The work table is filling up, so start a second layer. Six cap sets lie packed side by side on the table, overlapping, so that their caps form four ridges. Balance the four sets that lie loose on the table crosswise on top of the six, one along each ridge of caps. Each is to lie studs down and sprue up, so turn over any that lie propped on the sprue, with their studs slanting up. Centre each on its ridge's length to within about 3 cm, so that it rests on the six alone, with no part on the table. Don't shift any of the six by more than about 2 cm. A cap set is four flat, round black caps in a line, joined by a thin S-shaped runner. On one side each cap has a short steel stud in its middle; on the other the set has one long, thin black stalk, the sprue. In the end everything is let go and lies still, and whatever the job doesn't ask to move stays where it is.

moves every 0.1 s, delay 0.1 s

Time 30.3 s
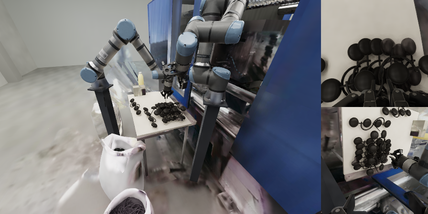C532 R531568437502576565465439572087 L516646533491596526598504521022

L453505450485558508500
L447512446484564507500
L443515443484568506500
L440515443484569504500
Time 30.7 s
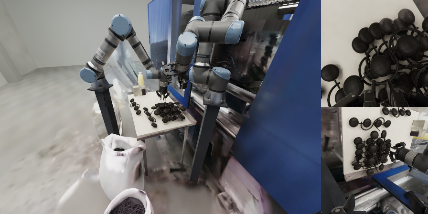C532 R531568437502576565465439572087 L506647522494598517596510475022

L438513443484570503500
L442510448486565501500
L446507452487559500500
L458504464490545499500
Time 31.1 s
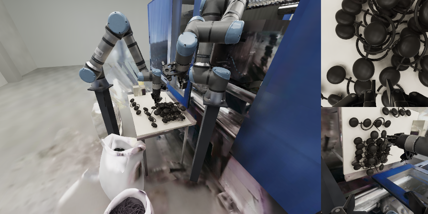C532 R531568437502576565465439572087 L492650509498600506567506426022

L470502474493532499500
L481500484496520499500
L490499491498511499500
L495499495499506499500
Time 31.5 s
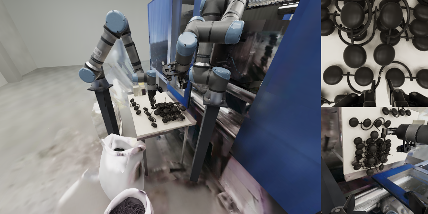C532 R531568438502576565465439572087 L484651501499600500541500409022

L498499498
L499499499
hold
hold
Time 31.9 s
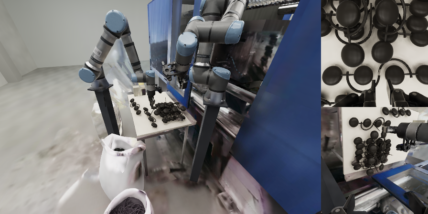C532 R531568438502576565465439572087 L483651501500600499538500407022

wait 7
L500505500
L500510500
L499522499
L499534499
L499543499
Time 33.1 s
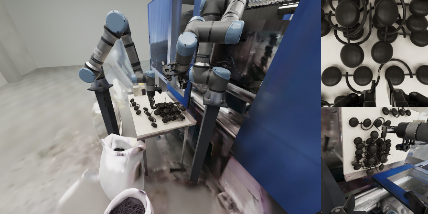C532 R531568438502576565465439572087 L483653501500600499538499407022

L499548498
L499546498
L499543498
L499534499
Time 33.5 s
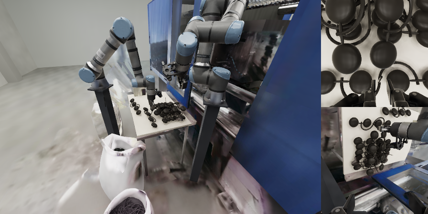C532 R531568438502576565465439572087 L483663500500600499538499407022

L499526499
L499517499500499500478
L499510499500499500478
L499505499500499500478
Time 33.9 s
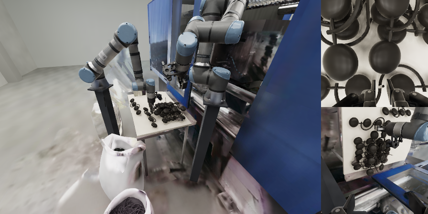C532 R531568438502576565465439572087 L483670500500600499538499407022

L499503500
L498499499500500500488
L497495499500500500494
L495484498500500500494
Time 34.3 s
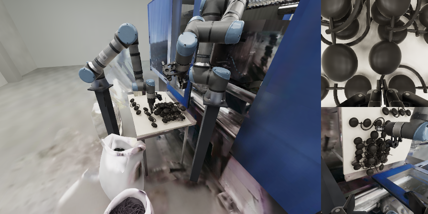C532 R531568438502576565465439572087 L483670500500600499538499408006

L493473498500500500494
L492456497
L491443497
L492437497
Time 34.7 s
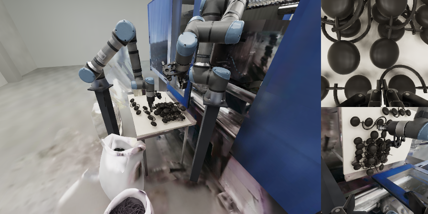C532 R531568438502576565465439572087 L481664500500600499538499408006

L494434497
L496446498
L497459498
L498475499
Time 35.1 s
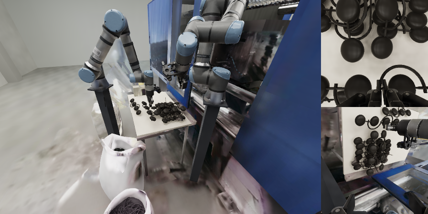C532 R531568438502576565465439572087 L480650499501600499538499408006

L498486499
L499493499
L499497499
hold
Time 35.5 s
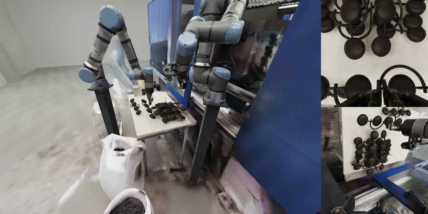C532 R531568438502576565465439572087 L480645499500600499538499408006

hold
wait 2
L507493500500495501494
L515486500500489501494
L534469499500474501494
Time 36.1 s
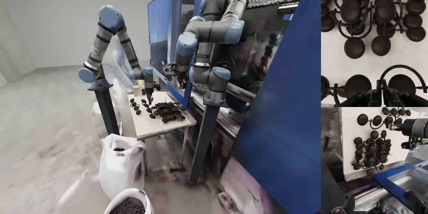C532 R531568438502576565465439572087 L480644499500600499540499408006

L551454499500462502494
L567446498500448502494
L577443497500439502494
L582454495500433503494
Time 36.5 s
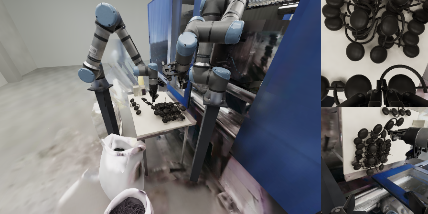C532 R531568438502576565465439572087 L490636499499600499564500423006

L585466494501430503494
L584487493501429503494
L582506492501429504494
L573520492501435503494
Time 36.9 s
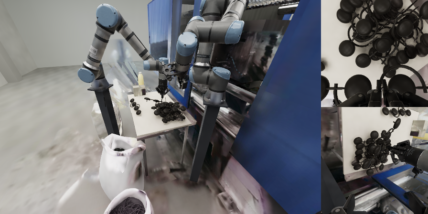C532 R531568438502576565465439572087 L510627498497600498595502470006

L565529492501440503494
L548527494501455502494
L534522495501467502494
L521515497501480501494
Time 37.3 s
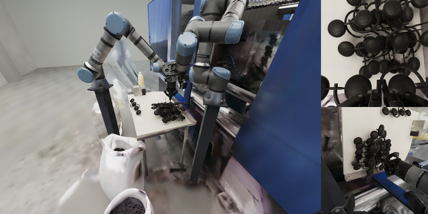C532 R531568438502576565465439572087 L526632496496600498598504519006

L512510499501489501494
L506506500500494501494
L503504500
L501503500
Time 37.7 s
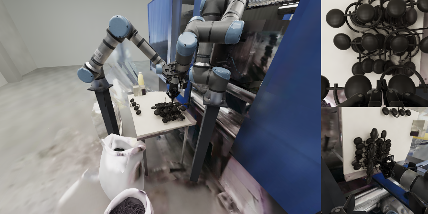C532 R531568438502576565465439572087 L530634495496600498595505531006

L501502500
L500502501
L500502501
L500502501
L500502501
L500502501
L500502501
hold
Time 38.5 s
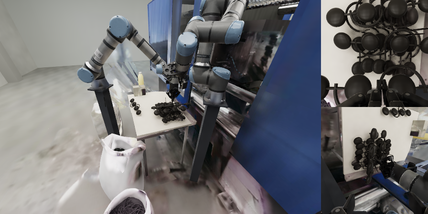C532 R531568438502576565465439572087 L530634495495600497594506532006

hold
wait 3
L501505500
L500511500
L500525499501501499494
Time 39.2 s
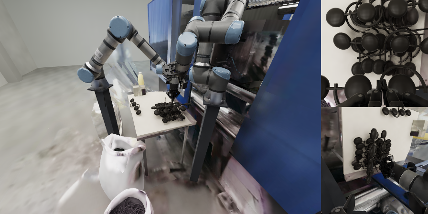C532 R531568438502576565465439572087 L530635495495600497594506532006

L500537499
L499548499
L499554499
L499554499
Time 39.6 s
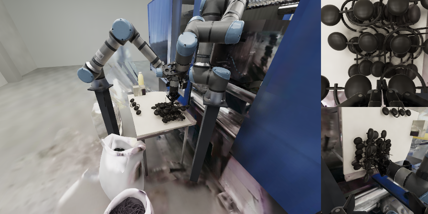C532 R531568438502576565465439572087 L531643495496600498595505532006

L499552499
L499544499
L499537499
L499527499
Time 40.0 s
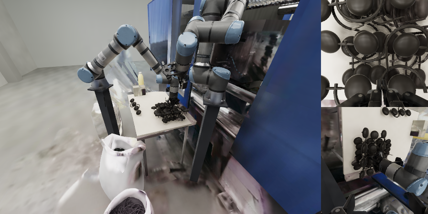C532 R531568438502576565465439572087 L530655495496600498595505532006

L499519500
L499512500
L500507500
L500504500501500500516
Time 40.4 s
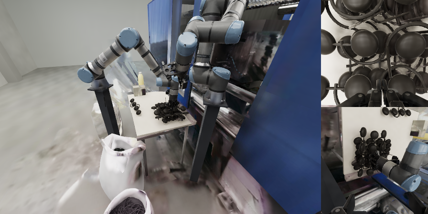C532 R531568438502576565465439572087 L530660495496600498595505532006

L500503500501500500516
L500502500501500500516
L500501499501500500516
L499501499500500500510
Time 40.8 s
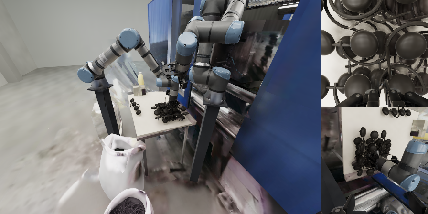C532 R531568438502576565465439572087 L530661495496600499595504532017

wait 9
L501494500
L501489500
L501473501
L502458501
